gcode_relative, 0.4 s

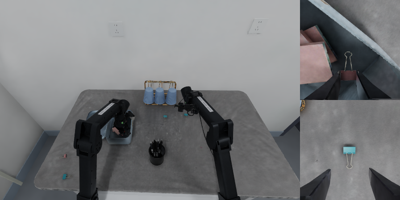R 541 -197 84, 38 -9 -92, -19 -98 2, 49. L 383 217 59, -6 1 -100, -76 -65 3, 19. Camera -121 15 854, 71 4 -71, 3 -100 -2

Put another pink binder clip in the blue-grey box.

T1 G91 G1 X0.0 Y0.0 Z0.0 A0.0 B0.0 C0.0 S49.6
T2 G91 G1 X-0.7 Y0.6 Z-8.1 A0.0 B-0.3 C0.2 S32.0
